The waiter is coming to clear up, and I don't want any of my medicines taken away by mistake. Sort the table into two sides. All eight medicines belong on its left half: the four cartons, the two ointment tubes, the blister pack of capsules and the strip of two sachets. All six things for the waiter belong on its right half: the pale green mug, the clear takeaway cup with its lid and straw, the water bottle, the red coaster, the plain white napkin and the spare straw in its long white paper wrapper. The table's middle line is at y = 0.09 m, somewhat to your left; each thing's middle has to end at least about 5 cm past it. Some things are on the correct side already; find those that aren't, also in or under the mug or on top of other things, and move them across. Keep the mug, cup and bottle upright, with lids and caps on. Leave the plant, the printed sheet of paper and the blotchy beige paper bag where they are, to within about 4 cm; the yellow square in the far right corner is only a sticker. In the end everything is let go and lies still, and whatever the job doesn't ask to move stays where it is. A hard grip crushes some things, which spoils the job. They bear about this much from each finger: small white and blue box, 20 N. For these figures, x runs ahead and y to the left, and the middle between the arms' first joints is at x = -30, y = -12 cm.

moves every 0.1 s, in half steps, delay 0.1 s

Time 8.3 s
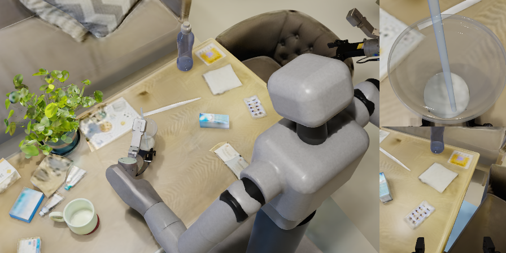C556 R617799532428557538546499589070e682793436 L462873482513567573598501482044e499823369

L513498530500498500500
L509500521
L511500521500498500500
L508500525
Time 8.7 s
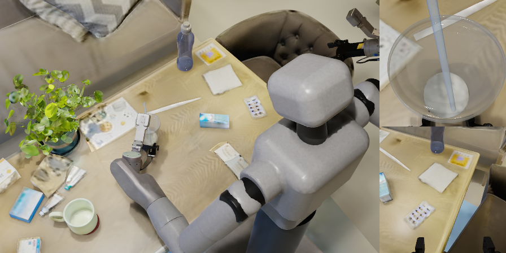C556 R617799532428557538546499589070e682793436 L464872487512567574599501484044e500824373

L513500530500498500500
L511500530
L508500518500498498500
L499478479
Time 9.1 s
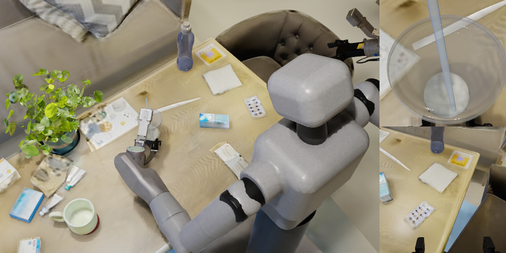C556 R617799532428557538546499589070e682793436 L466872492510567574599501485044e501824376

L493456447
L489446437
L491446440
L495468464
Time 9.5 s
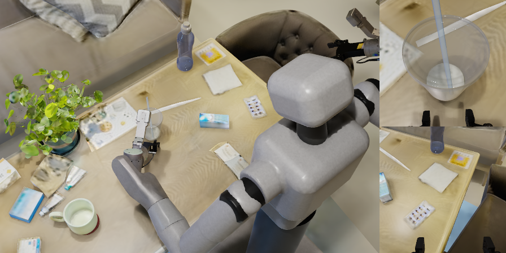C556 R617799532428557538546499589070e682793436 L465864484510567574599500486044e500824370

L498492485
L505502497
hold
hold
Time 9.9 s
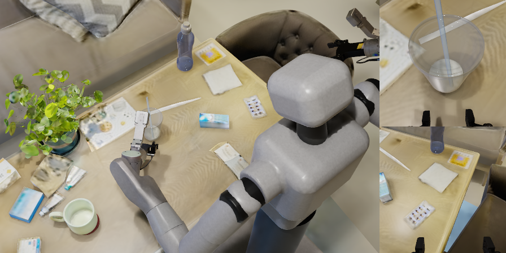C556 R617799532428557538546499589070e682793436 L464861481510567574599501486044e500823366

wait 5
L527484501495508503523
L554466499490518506523
L574450502487526509516
L580440504484528513500
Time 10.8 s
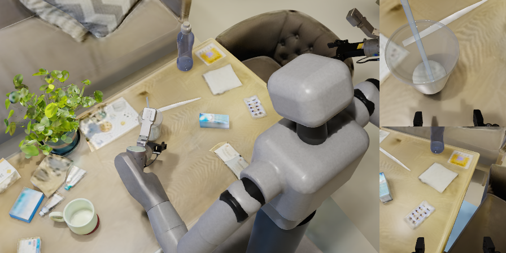C556 R617799532428557538546499589070e682793436 L472858480515571569598501478065e498821366

L573444506487524511500
L560450507489522510500
L530472505494512507500e466476512
L505486505499504504500e481486503
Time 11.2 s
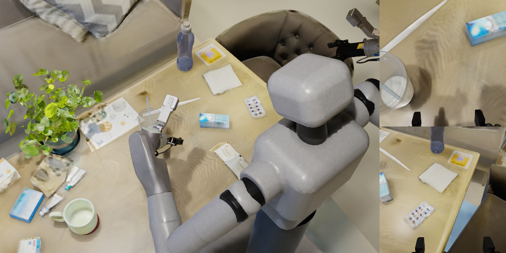C556 R617799532428557538546499589070e682793436 L486848480521578559593503463067e491817368

L494498500
hold
hold
hold
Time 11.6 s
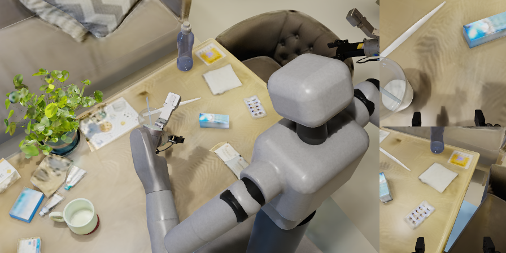C556 R617799532428557538546499589070e682793436 L487847481521578559592504462067e489816368

hold
L505500505e500500502
L525496517502504499500e498500510
L551490534505510495500e497498522
L576486548508514494500e493496535
L597484558508516492500e491494545
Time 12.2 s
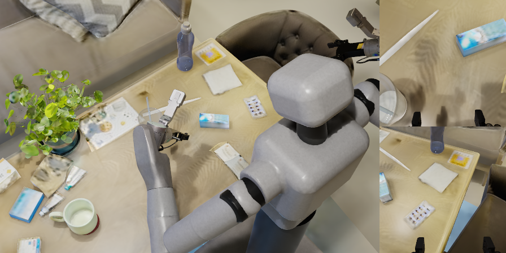C556 R617799532428557538546499589070e682793436 L493846485525576560591503458067e488815371

L617482559506520491500e488490555
L631484554504522493500e486484564
L639488546501524494500e484478570
L641496532497524497500e486474573
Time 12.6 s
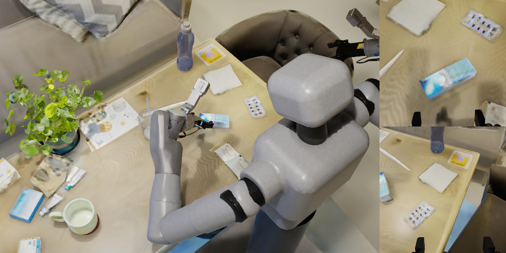C556 R617799532428557538546499589070e682793436 L521843497540572557583498445067e485812384

L638504518494524500500e487468575
L630516502491524504500e487462575
L611530487487522509500e488456573
L589544475486520515500e489452569
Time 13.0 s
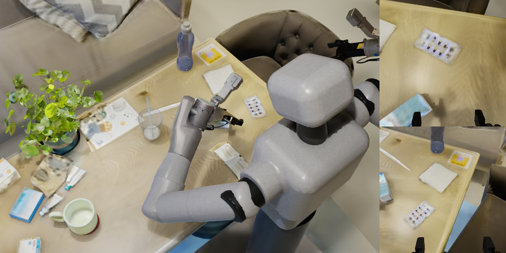C556 R617799532428557538546499589070e682793436 L544846498547575547575494434067e483806396

L567552465484518521500e492448566
L544558457481516524500e495448561
L521558458483514525500e496448555
L500556459485510525500e497452545
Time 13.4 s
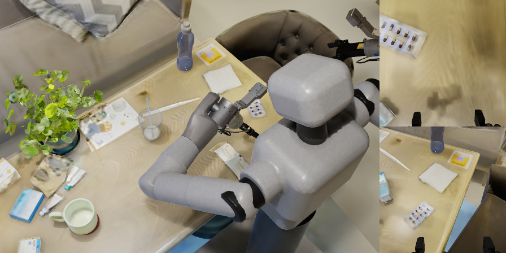C556 R617799532428557538546499589070e682793436 L557857490541586532568495427067e481797409

L485552463487508526500e499456537
L479540470490506522500e501464529
L481530479494504517500e501472521
L486516488496502509500e501484513
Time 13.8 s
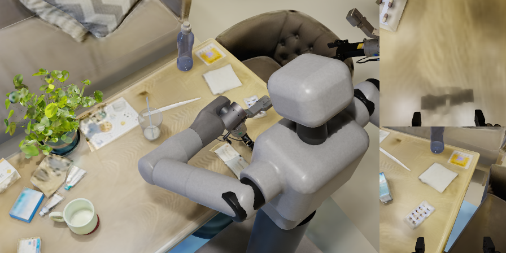C556 R617799532428557538546499589070e682793436 L554866483528593523565499424067e481789415

L495506497e500492506
hold
hold
hold
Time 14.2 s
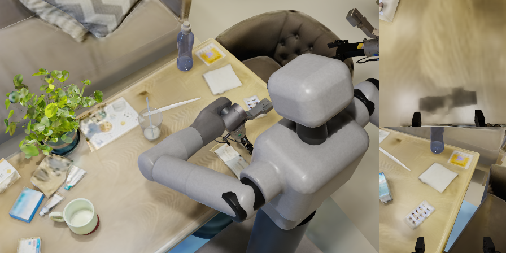C556 R617799532428557538546499589070e682793436 L553868482525594521565500424067e481787417

hold
L502502500
L502506500
L502510499
L500512498e498474514
L500512498e498468518
L493508502503502505500
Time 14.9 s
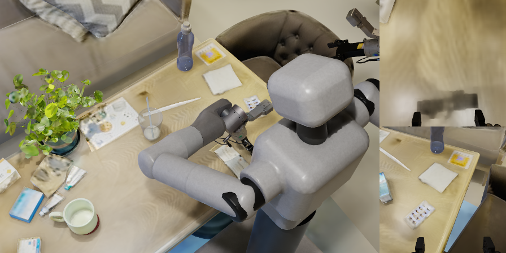C556 R617799532428557538546499589070e682793436 L554870482526594521565499424067e481786418

L498508501
L502510499
L502510499e503480513
L503512497e502476515
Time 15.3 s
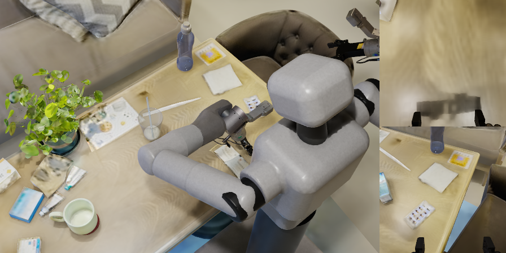C556 R617799532428557538546499589070e682793436 L554871482525594522565500424067e481783419

L496510501
L498506501
L500506500
L500508500
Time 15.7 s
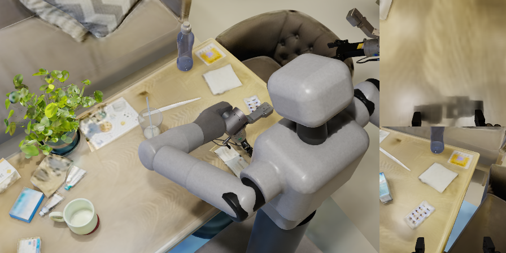C556 R617799532428557538546499589070e682793436 L553873482525594522565501424067e482781421

L500510498e504488509
L503512497e503486511
L498510501
L498510501
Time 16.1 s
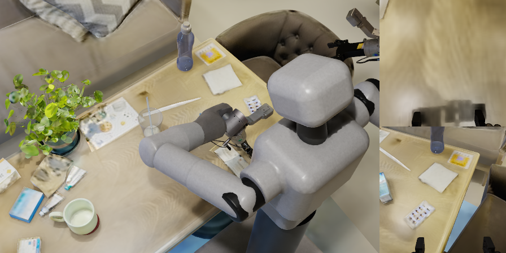C556 R617799532428557538546499589070e682793436 L554875482525594522565501424067e482779422

L500510500
L502510499
L503510497
L500500500
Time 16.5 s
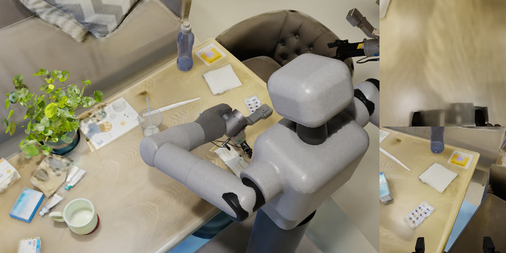C556 R617799532428557538546499589070e682793436 L553876483525594522565501424067e483779423

L500500500
hold
hold
hold
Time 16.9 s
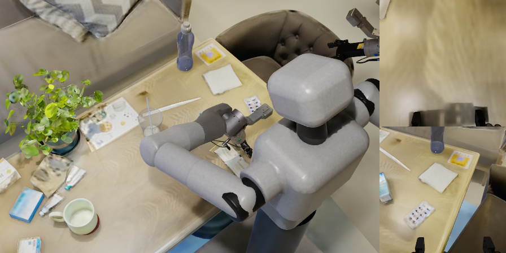C556 R617799532428557538546499589070e682793436 L554876483525594522565501424068e483779423

hold
L492500490
L484500482
L479504478
L478506480
L482508483498502501500
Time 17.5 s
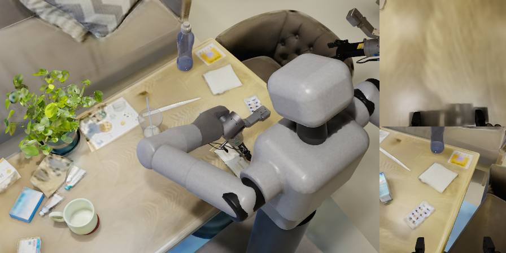C556 R617799532428557538546499589070e682793436 L551876480525594522565501424068e480779421

L479508478
L473508477
L470508474497500505500
L470508472497500505500
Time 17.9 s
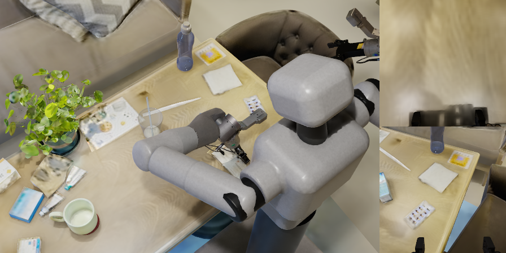C556 R617799532428557538546499589070e682793436 L548876477525594522564501423068e478777418

L468506471497500505500
L470506472
L472504472495500503500
L472508472e488484489
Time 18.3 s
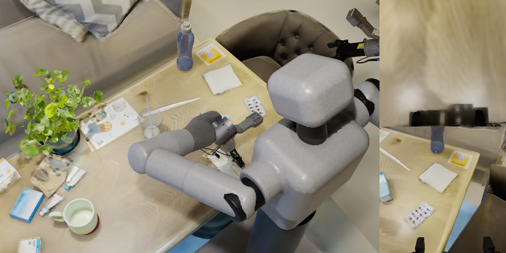C556 R617799532428557538546499589070e682793436 L543876473524595521564501423068e475775415

L471508474497500503500
L470506474497500505500
L470506472497500505500
L471506474
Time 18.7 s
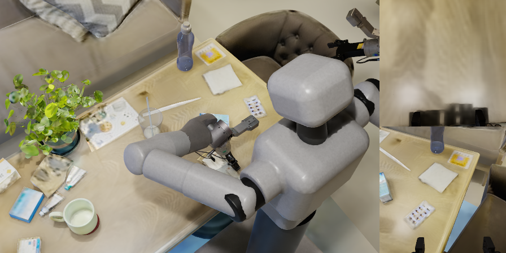C556 R617799532428557538546499589070e682793436 L538876469522596519564501423068e473772412

L471506474495500503500
L472506472
L472506472497500503500
L472504472497500505500
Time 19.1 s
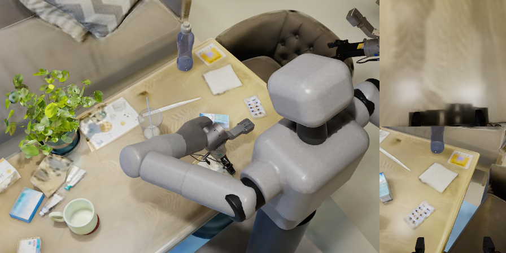C556 R617799532428557538546499589070e682793436 L534876466521596518564501423068e471771409

L472504472
L473506475
L473504475497498503500
L472504472
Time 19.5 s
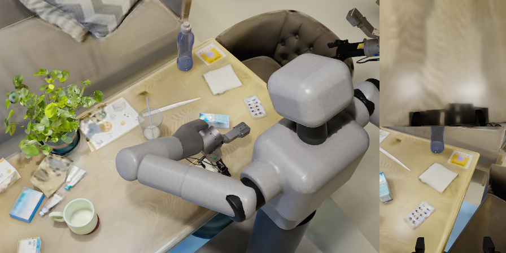C556 R617799532428557538546499589070e682793436 L530876462520597517564501423068e469769406

L472504472495500503500
L471504474
L473504475
L475502475497500503500
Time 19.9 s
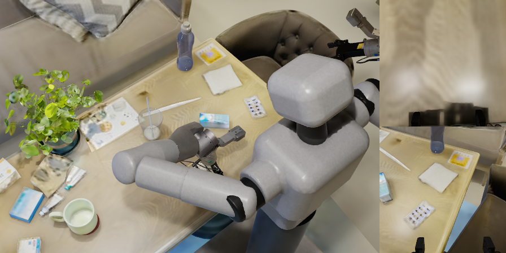C556 R617799532428557538546499589070e682793436 L524876458518597516564501423068e467766402

L475502475
L475506475
L475506475497498503500
L473508475
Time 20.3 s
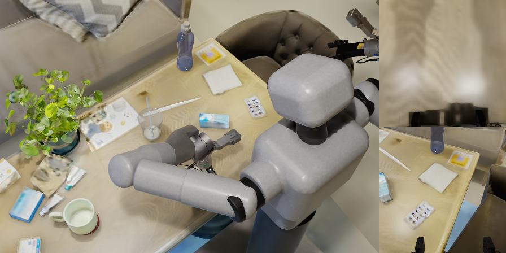C556 R617799532428557538546499589070e682793436 L521876454517597515564501423068e466765399

L472508472
L472508472495500503500
L467510467495500505500e493502471
L465506466497498505500e490502465
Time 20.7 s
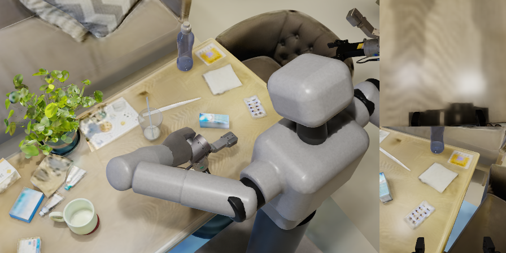C556 R617799532428557538546499589070e682793436 L517876452516598514563501423068e465764396

L473504468495498503500
L465508460495498505500e491500463
L468508465495498503500e491506463
L480506474
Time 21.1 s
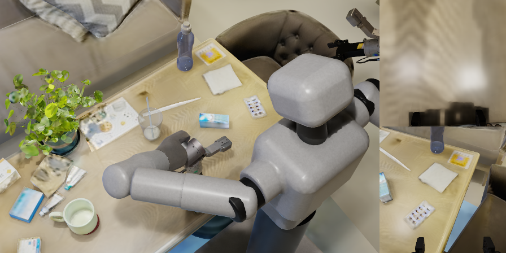C556 R617799532428557538546499589070e682793436 L511876447514598513564501423068e463763391

L478504474498498501500
L474504471497500503500
L474504471495500503500
L474502471
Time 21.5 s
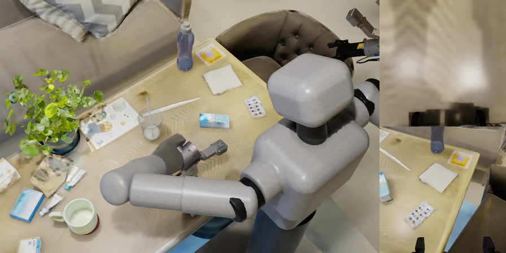C556 R617799532428557538546499589070e682793436 L507876443513598512564501423068e462762386

L474506473497498503500e496510466
L477510478e498516467
L483512477498498501500
L476510471
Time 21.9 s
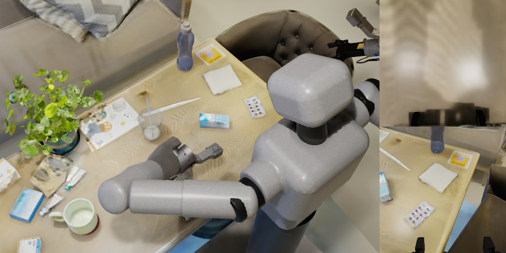C556 R617799532428557538546499589070e682793436 L503876440512599511564501423068e462762381

L466510463495500505500e500502469
L466504463495498505500
L450516446492498506500e498506450
L463514458493496502500e501514457
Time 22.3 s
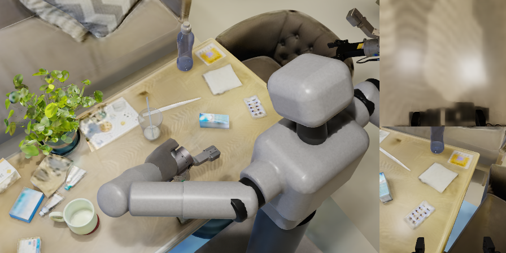C556 R617799532428557538546499589070e682793436 L500876438510599510564501423069e462761378

L463518460495500505500e502520453
L469520459495494503500
L465520458495498503500e502512459
L469514459493496502500e502512459
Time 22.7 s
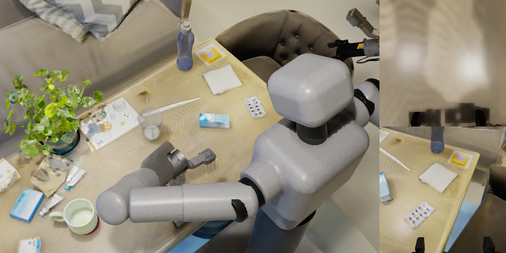C556 R617799532428557538546499589070e682793436 L495876434509599510563502422069e462761373

L470514457493496504500e503512464
L474508463493496502500
L465518450493496504500e505514458
L476516465495494503500e505520464
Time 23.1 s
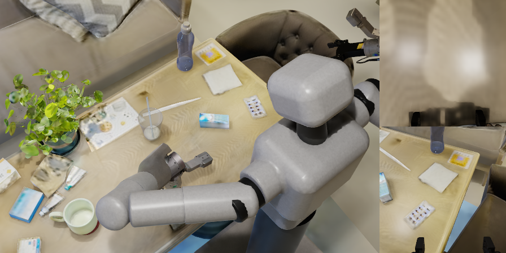C556 R617799532428557538546499589070e682793436 L492876431508599508563501422069e462761370

L484516475e504520474
L490514475
L486508474
L486506474493500502500
